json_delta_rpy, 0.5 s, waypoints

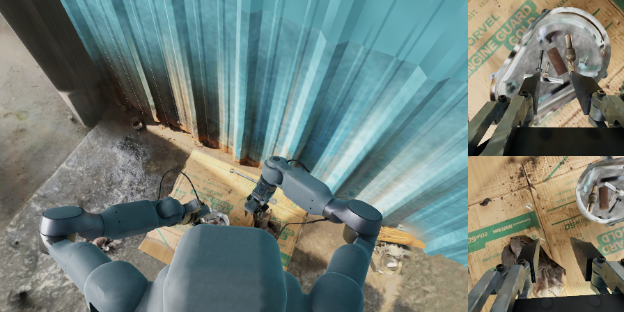R 382 -64 161, -34 24 -91, 57 82 0, 39. L 368 128 111, 18 -35 -92, -89 -46 1, 37. Camera -16 -6 1479, 46 2 -89, 7 -100 1

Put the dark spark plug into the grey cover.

{"right": {"position": {"x": -0.5, "y": 0.1, "z": -0.5}, "rotation": {"roll": 0.0, "pitch": -0.7, "yaw": -0.4}}, "left": {"position": {"x": 17.2, "y": 129.7, "z": 53.6}, "rotation": {"roll": -1.1, "pitch": -1.1, "yaw": 0.1}, "grip": 0.40}}
